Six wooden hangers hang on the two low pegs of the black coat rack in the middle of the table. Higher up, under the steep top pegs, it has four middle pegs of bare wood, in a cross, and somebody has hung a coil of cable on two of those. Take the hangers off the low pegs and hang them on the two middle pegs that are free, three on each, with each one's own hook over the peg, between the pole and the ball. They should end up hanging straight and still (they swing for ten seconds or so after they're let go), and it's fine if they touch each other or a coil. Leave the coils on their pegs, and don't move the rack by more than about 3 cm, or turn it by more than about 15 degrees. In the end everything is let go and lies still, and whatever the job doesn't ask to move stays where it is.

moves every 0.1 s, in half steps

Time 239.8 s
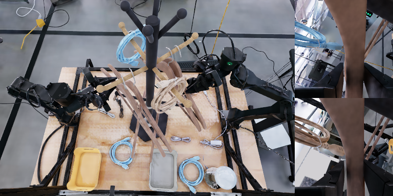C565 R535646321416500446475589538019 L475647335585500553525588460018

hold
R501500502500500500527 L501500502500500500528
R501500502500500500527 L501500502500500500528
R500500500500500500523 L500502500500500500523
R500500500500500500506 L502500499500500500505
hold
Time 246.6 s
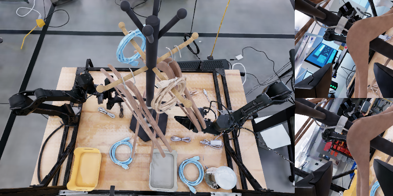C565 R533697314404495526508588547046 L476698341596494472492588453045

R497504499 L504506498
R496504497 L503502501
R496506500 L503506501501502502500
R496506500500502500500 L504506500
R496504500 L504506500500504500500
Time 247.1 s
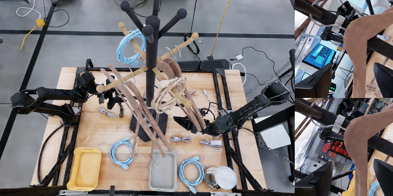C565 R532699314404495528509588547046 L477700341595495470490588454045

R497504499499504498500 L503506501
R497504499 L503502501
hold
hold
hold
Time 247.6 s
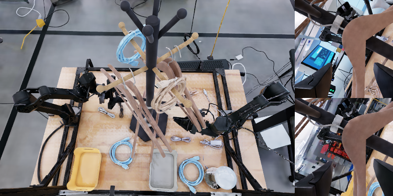C565 R532699314405496530511588547046 L478700341595495468489588454045

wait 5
R493506495 L507508505
R484514488499498498500 L516516509501498502500
R481516485499496498500 L520518512502496504500
R479518486 L521516514
R479518486499496498500 L519518515501496502500
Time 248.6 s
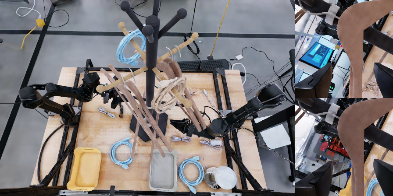C565 R528703311404497528511588546046 L481704343595497470488588454045

R481516485 L519518515
R483514486499496498500 L517514511501498502500
R482514487 L520512512501496502500
R478514489499498498500 L522514511
R477514487499496498500 L523516513501496502500
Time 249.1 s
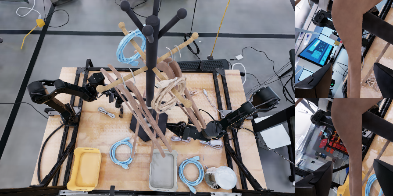C565 R523707308403499525511588546046 L487708347596498473489588454045

R476516486 L523516513
R477514487499496498500 L523516513499498503500
R480512488 L519512510
R479512491 L522512511501496502500
R475512488500498500500 L524512510
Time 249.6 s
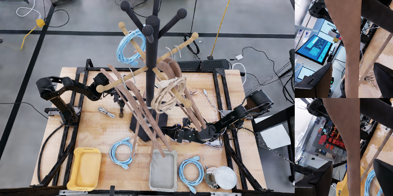C565 R518711305403501523511588546046 L492712349597500475488588454045

R474510489500496500500 L525510509
R475508491 L524510510500496500500
R476506493 L526506506
R474504498499498498500 L526506502
R477504499 L523506501
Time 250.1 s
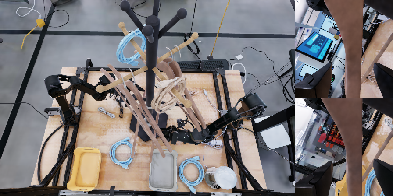C565 R511713303402502521511588546046 L499714351597500477489588454045

R483504498 L516504500
R488500499 L513502500
R489500501 L512502498
R492500502500500500460 L508500498501500502460
R496500500500500500460 L502500499501500502460
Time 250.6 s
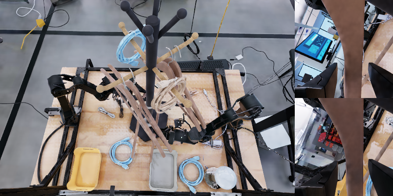C565 R509713303402502520511588546026 L502715351597501477488588454026

R498500501500500500467 L500500500500500500467
R500500500500500500482 L500500500502500499482
R500502500502500499482 L499500498500500500482
R500500500500500500482 L499500498500500500482
R500488500 L499490503
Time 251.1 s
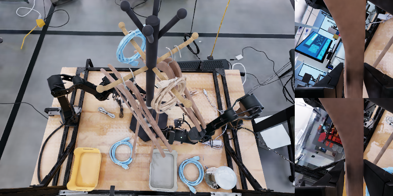C565 R508713303402502520511588546019 L502714351597501477488588454018

R500476496 L501478502
R502470492 L499470510
R506472485 L494470515
R507474487 L492472515
R507474487 L493474513
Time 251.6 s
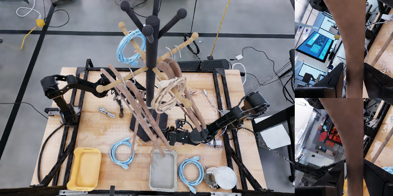C565 R509707301402502520511588546019 L501708353597501477488588454018

R505484493 L496484509
R503494496 L497494504
R502496499
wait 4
R511500499 L488500504
R524502494503498501490 L477500503500498500490
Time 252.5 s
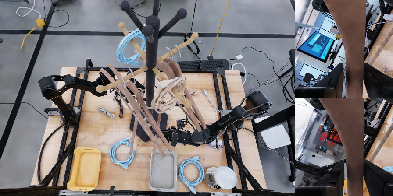C565 R511706300402502520511588546019 L499707355597501478489588454018

R528504494 L472504506498496501490
R528502494502496499490 L473506508
R528502494 L471504509498496501490
R530502493502496499490 L470504507
R528502494 L472504506496496500490
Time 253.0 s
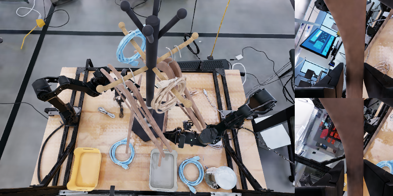C565 R518706298401502517510587548019 L492707357598501481490588453018

R527502495503498501490 L471506505
R528500496 L471504505
R529502495500496500490 L470502503500498500490
R529498495 L470502503498496501490
R530500497500498500490 L471502505
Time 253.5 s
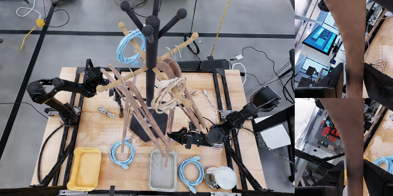C565 R526706297401501515508587549019 L484707358599500483492587452018

R529502495502496499490 L471502505498496501490
R528502496 L471502505
R529500498 L471500502
R530498500500498500490 L471498502500498500490
R530498500 L470500500498496501490
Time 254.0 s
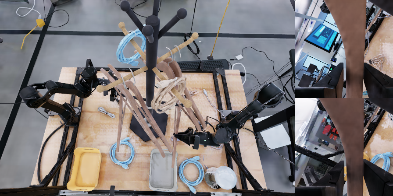C565 R533706296401501513507587550019 L477707359599500486493587451018

R530496500503496501490 L470500498
R528498501 L470500500
R529496503500496500490 L471496497500496500490
R529492503 L471494497
R527492504500496500490 L473496496498496501490
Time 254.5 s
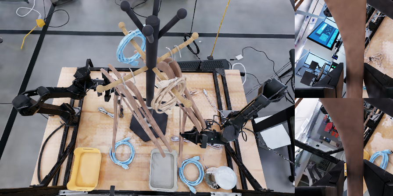C565 R539705296400501510506586550019 L471705358599500488494587451018

R526490506500494500490 L475492495498494501490
R524488507500492500490 L476490493498494501490
R523488508500494500490 L476488493498492501490
R519482510500492500490 L477484492500492500490
R517480511500492500490 L483482489500492500490
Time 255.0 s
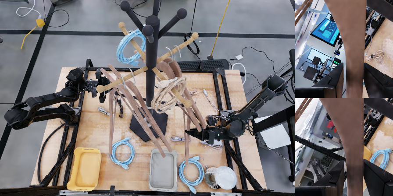C565 R546701299400501504503586551019 L464701356600500494497587451018

R516480512500490500490 L485480490500490500490
R511476512500490500490 L487480489498490501490
R508474514500490500490 L492478489498490501490
R508474514500490500490 L493474488500490500490
R508474514498490501490 L493474488500490500490
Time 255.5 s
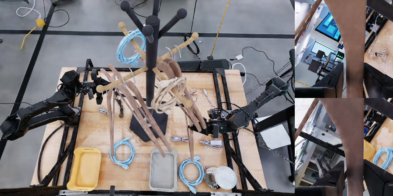C565 R548695302400501496499586550019 L461696353600500502501587451018

R507476512500490500490 L493476488500490500490
R504474512498492501490 L496476488500490500490
R502474512500492500490 L499476489500490500490
R502472512500492500490 L500476487500490500490
R503472514500490500490 L498474488500490500490
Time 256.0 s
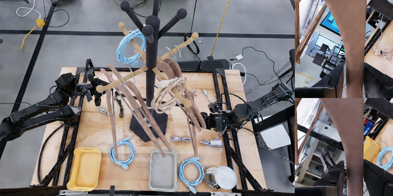C565 R549689306401502488496587550019 L461689350599500511505587451018

R502472512500490500490 L498474488500490500490
R503474514500492500490 L498476488498490501490
R503474510500492500490 L500476487498492501490
R502476512500492500490 L499476489500490500490
R503472514498492501490 L501476488500492500490
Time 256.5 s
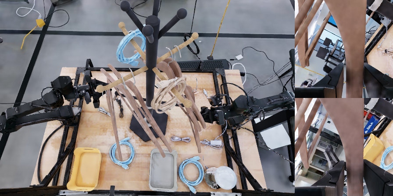C565 R549683309402502481493587548019 L461683346598501518508587452018

R502472512498492501490 L500474487500492500490
R504470512500492500490 L498474488500490500490
R504472512500492500490 L500476487500490500490
R502472512500492500490 L501476488501490502490
R502472512500492500490 L501476488501492502490
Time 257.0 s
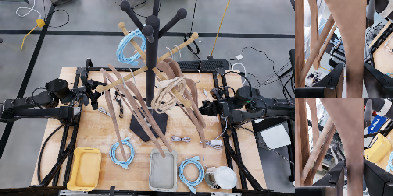C565 R551675313403500476488588547019 L460676343597499525513588453018

R504472512500494500490 L499474489500494500490
R504476512500494500490 L496474488500494500490
R506472511498494501490 L498476488498492501490
R506472511500494500490 L498476488498492501490
R506472511500494500490 L496474488500494500490
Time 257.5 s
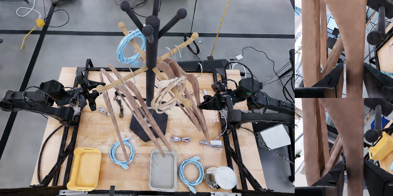C565 R552668316405500470486588546019 L459669340595499531516588454018

R504472512500494500490 L496474488500494500490
R504474512500494500490 L498476488500494500490
R503472510501494502490 L497476490500494500490
R505474509 L494474489500494500490
R505472509500494500490 L494474489
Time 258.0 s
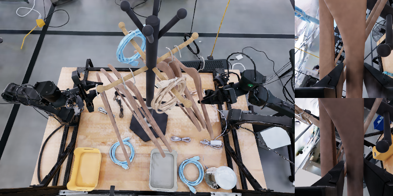C565 R553661319406499466483588545019 L458662337594499535518587455018

R506472511 L494474489500496500490
R506472511500494500490 L494474489500496500490
R503474510 L496474488500496500490
R503472510500496500490 L494476489501494502490
R503474510499496498490 L496474488
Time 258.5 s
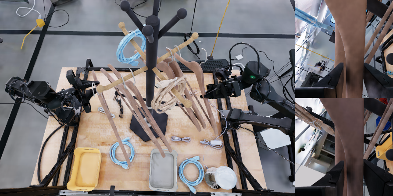C565 R554654321407499463482588544019 L456655334592499538520587456018

R503472510500496500490 L495474491
R502472508500494500490 L496474493500496500490
R502470508 L498472492
R502470508498496501490 L498474492
R502470508 L497472490500498500490
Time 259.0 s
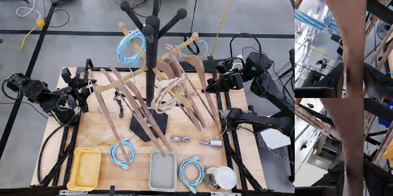C565 R554648324409500459481589542019 L455648332592499540520587456018

R503472510500496500490 L496474493
R501472506 L499474494501496502490
R498472505500496500490 L501472493500496500490
R498470505501494502490 L502472492500496500490
R498472508 L502472495500496500490
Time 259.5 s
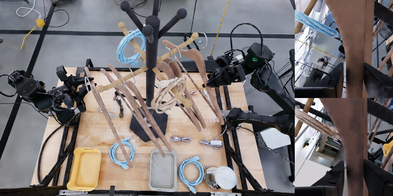C565 R553641326410500456479589541019 L455641330590499543522587456018

R494472506500494500490 L505472497500494500490
R490472503500494500490 L510474497500494500490
R488474504500492500490 L510474497500494500490
R484480500500492500490 L516480500500492500490
R477488499500492500490 L522488504500490500490
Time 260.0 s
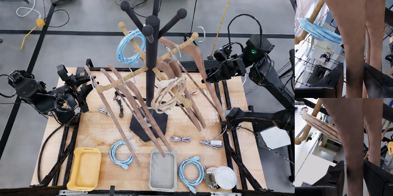C565 R550635327413500450477589540019 L459636329588499548523588459018

R477500495500492500490 L525502505503492501490
R479510495 L522510506
R481514494 L520514507500496500490
R484512495500498500490 L518514504
R486510496 L514512501
